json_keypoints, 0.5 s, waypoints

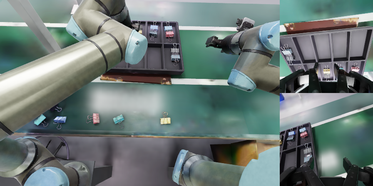R 578 -333 251, 63 0 -77, -24 -95 -20, 73. L 608 86 285, 41 -10 -91, 17 98 -4, 41. Camera 79 19 748, 44 0 -90, 2 -100 1
{"right": {"points": [501.9, -333.5, 343.9, 589.2, -288.9, 260.4, 566.4, -377.1, 241.4]}, "left": {"points": [558.9, 98.7, 393.6, 613.1, 116.3, 283.7, 602.6, 55.9, 285.9]}}

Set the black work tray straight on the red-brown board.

{"done": true}
